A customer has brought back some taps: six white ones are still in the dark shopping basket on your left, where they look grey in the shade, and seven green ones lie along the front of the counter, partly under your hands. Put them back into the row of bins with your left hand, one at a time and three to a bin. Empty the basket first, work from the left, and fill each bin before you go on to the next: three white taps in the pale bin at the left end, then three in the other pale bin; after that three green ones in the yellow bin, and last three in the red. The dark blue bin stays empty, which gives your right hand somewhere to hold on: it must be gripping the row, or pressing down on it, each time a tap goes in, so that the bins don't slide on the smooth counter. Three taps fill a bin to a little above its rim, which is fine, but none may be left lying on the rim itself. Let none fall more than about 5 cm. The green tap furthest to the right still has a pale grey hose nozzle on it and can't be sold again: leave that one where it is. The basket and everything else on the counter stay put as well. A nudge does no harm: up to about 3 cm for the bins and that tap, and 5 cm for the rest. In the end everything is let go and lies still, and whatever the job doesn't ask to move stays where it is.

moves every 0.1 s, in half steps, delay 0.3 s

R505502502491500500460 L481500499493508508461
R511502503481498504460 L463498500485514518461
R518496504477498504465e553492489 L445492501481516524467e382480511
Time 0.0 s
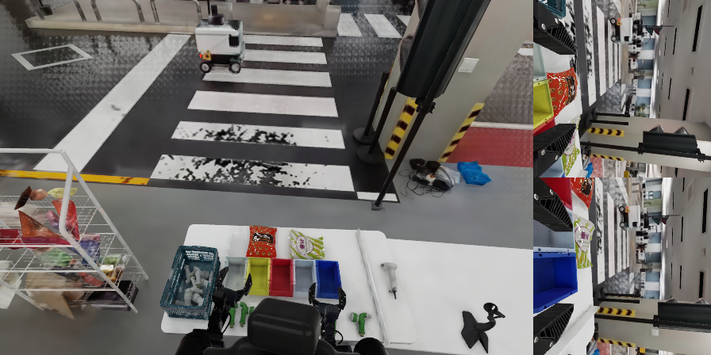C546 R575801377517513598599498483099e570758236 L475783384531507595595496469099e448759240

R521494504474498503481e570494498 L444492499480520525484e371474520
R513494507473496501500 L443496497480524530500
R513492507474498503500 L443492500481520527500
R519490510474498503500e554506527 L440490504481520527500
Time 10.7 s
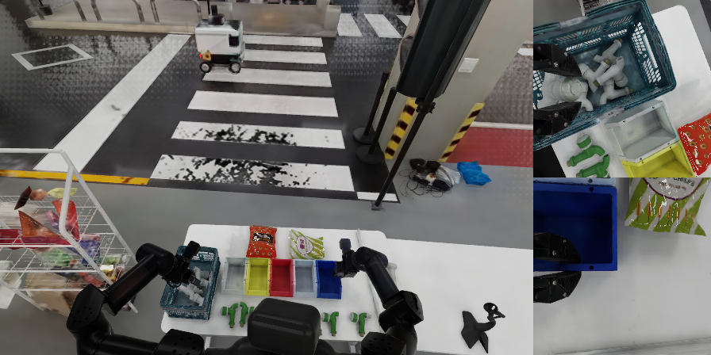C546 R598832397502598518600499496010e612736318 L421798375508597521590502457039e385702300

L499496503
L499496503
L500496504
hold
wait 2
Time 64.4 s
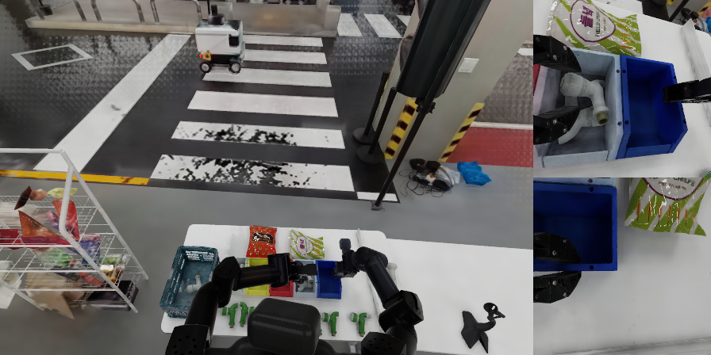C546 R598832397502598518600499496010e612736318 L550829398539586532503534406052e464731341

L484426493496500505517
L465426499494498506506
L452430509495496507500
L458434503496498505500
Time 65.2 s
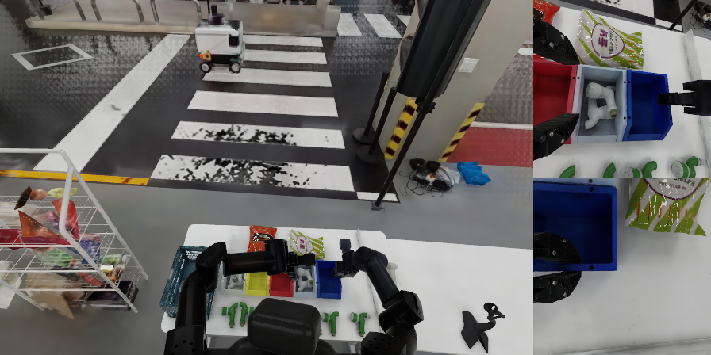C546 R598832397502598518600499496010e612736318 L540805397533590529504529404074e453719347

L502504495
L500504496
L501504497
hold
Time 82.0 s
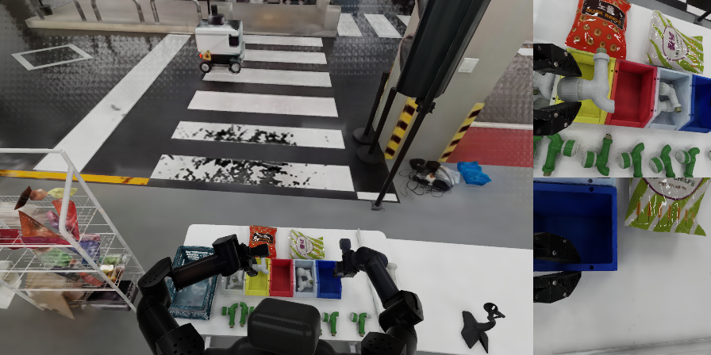C546 R598832397502598518600499496010e612736318 L495803392531594514511512401039e416723332

L565520498501502497490
L569520496
L569520496498504497490
L570518498
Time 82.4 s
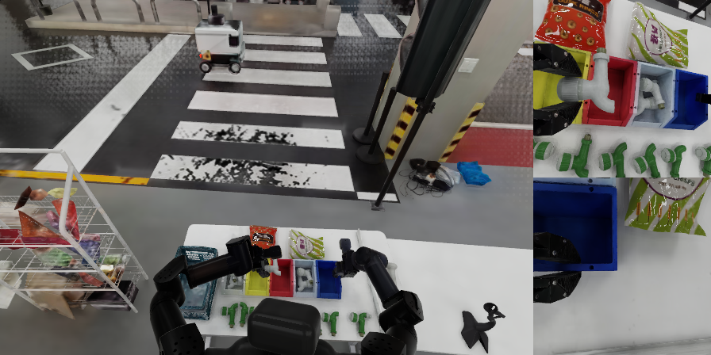C546 R598832397502598518600499496010e612736318 L509806392533593514509512401039e426726336

L564518499501502497490
L567518497501504497490
L567520497501504497490
L568518499501504497490
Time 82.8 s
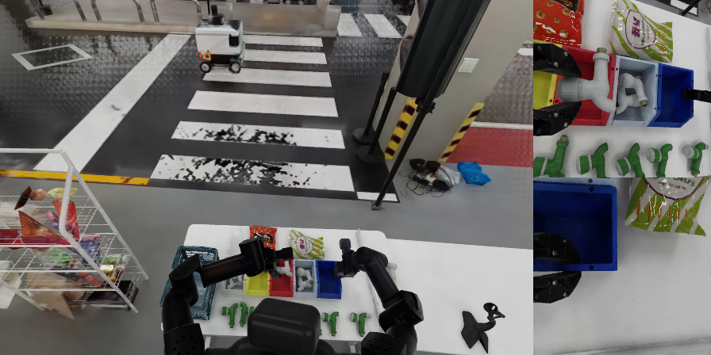C546 R598832397502598518600499496010e612736318 L523808392536592513507512401039e437729339

L566520500501502497490
L566524500501502497490
L560536496501504497490
L552546498
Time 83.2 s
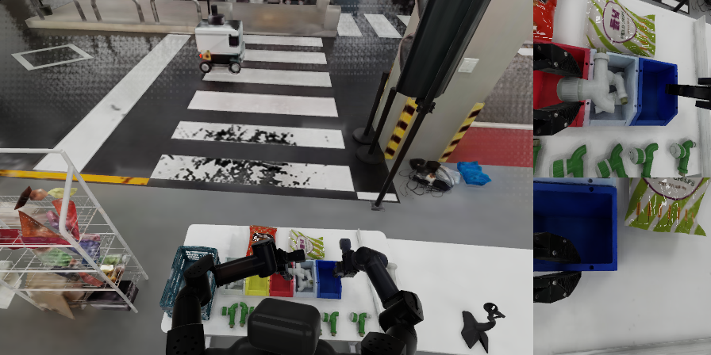C546 R598832397502598518600499496010e612736318 L537811392538591513505512401039e448731340

L529564498499502498490
L512572498
L495568498
L498552497
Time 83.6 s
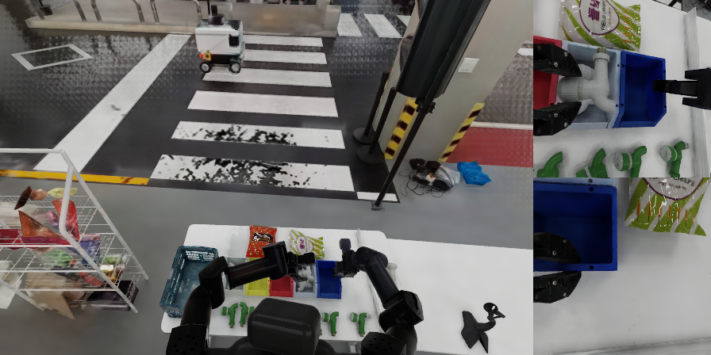C546 R598832397502598518600499496010e612736318 L549819392542590512502513401039e458734339

L499526498500500500515
L498510497500500500515
L501500497500500500512e497492506
L501498497500500500505e497490506
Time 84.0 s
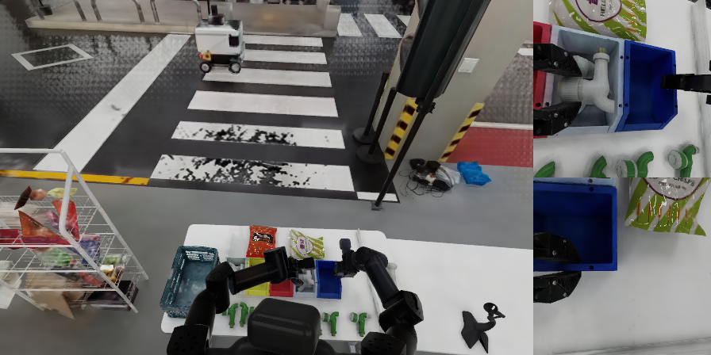C546 R598832397502598518600499496010e612736318 L548829392541590512502512401040e462736337

L497470499503500501523
L499446494501500502523
L491426489500500504517
L481418483499498507506
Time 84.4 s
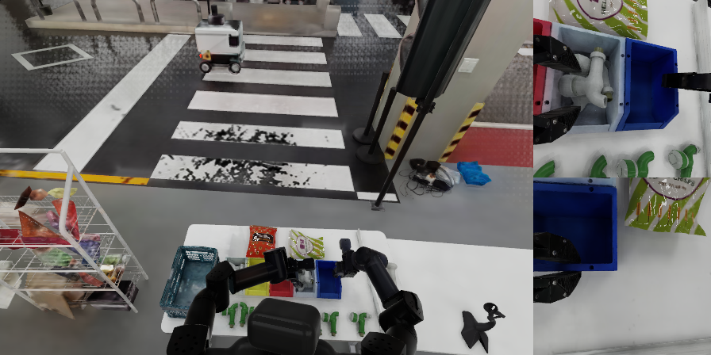C546 R598832397502598518600499496010e612736318 L547827391541591512503512401058e460735338

L463418479500496509500
L455418477502498508500
L473450488
L496480497
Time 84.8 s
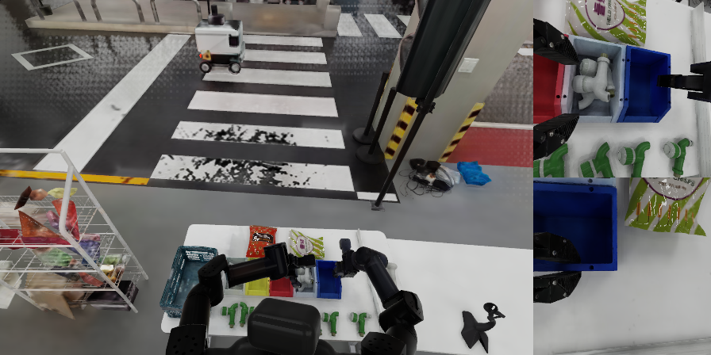C546 R598832397502598518600499496010e612736318 L542812387535593512505511401075e455730341

hold
hold
hold
hold
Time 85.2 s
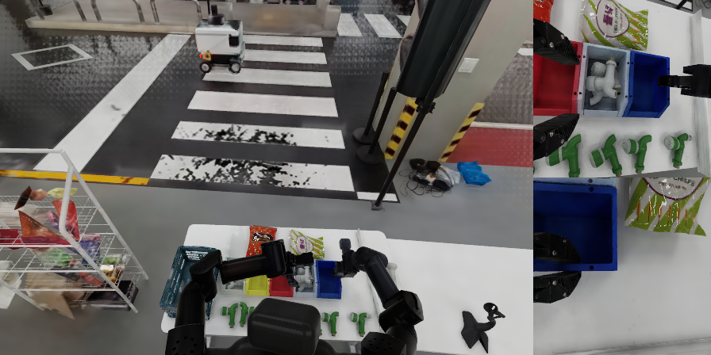C546 R598832397502598518600499496010e612736318 L539805386534593513504512401075e450728342

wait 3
L490508499e494504497
L459520496497498502500e471514489
L415538492496498505500e441526476
L377552482495498507500e413534459
L348558466492498511500e395536444
L329558449492500514500e385530429
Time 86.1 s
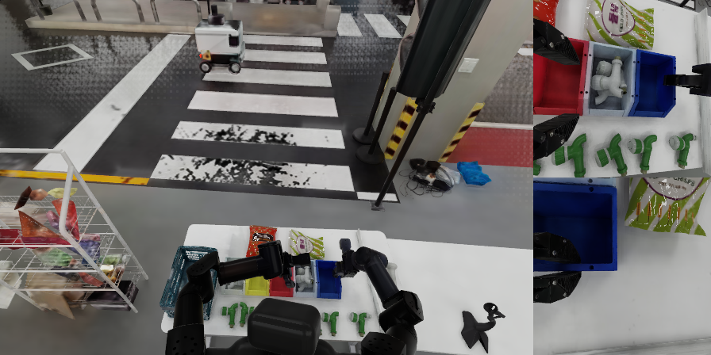C546 R598832397502598518600499496010e612736318 L530809385532594512505511401075e443730339

L316550433492500518500e381518418
L313538419493502520500e384504411
L326522414493502520500e395490410
L342510414491504521500e409480416
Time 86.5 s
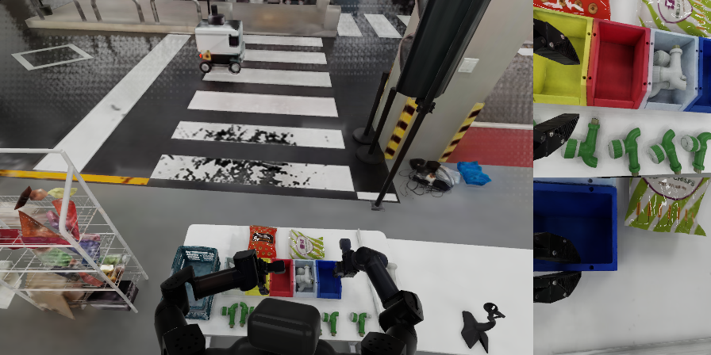C546 R598832397502598518600499496010e612736318 L494820377521598508505507400075e422734327

L372498423493504520500e429476427
L404492439495504516500e448476444
L445494460498504508500e468482467
L480498484e488490486
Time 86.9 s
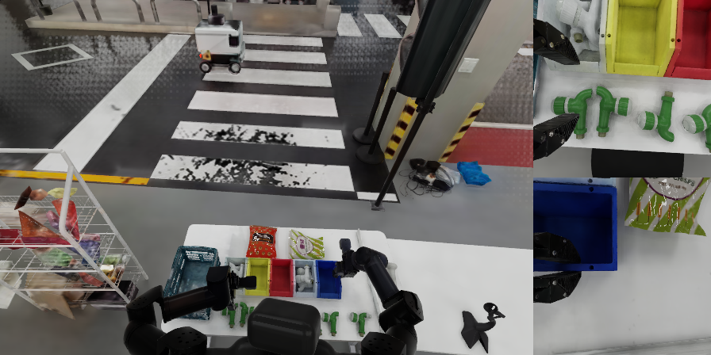C546 R598832397502598518600499496010e612736318 L461823361505600503502503400075e403732311

hold
hold
hold
hold
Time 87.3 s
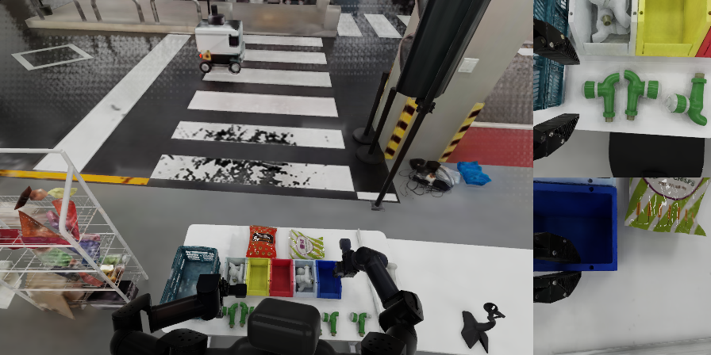C546 R598832397502598518600499496010e612736318 L453822356501600502501502400075e398730306

L500522500498500501487
L500544500498498501487
L499560498497498499490
L498564497
L495562498
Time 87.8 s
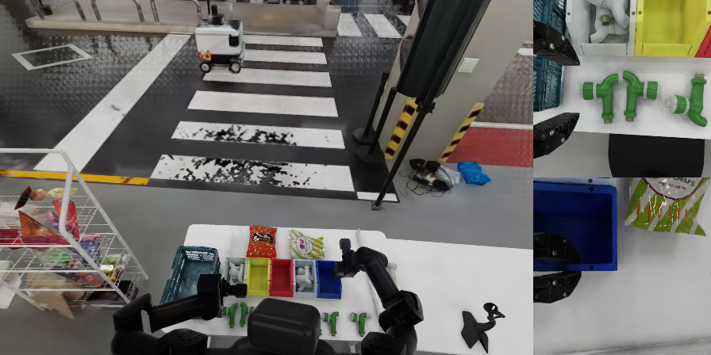C546 R598832397502598518600499496010e612736318 L454826357501600502501502400065e399731305

L496562497
L496550497497498502500
L498540497
L497522499498500501462
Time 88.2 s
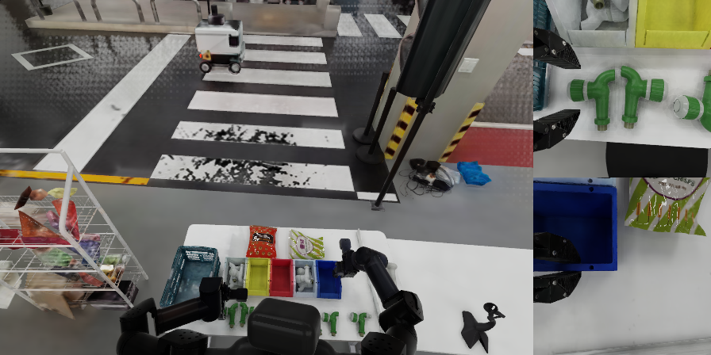C546 R598832397502598518600499496010e612736318 L454838357502600502501502400062e402736305

L498510497500500500462
L497502499500500500471
L497502499500500500485
L497502499500498500485
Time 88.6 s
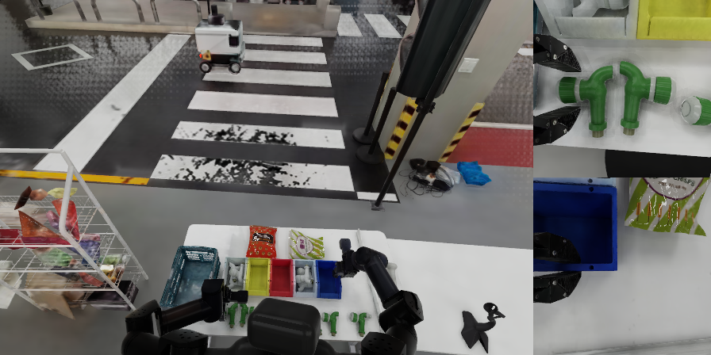C546 R598832397502598518600499496010e612736318 L454843357502600500501500400040e404739305

L497502499498498501485
L497484499
L497468499
L507442512
